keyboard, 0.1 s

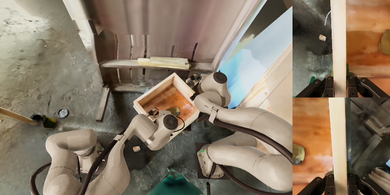R 313 1032 480, -12 98 15, 79 0 62, 22. L 58 1028 251, -12 98 14, 78 1 63, 21. Camera 1490, -1 91 42, 100 1 0

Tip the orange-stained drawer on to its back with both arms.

R> a1 r11 s1 k1 l1 x22 L> r11 k1 l1 x21
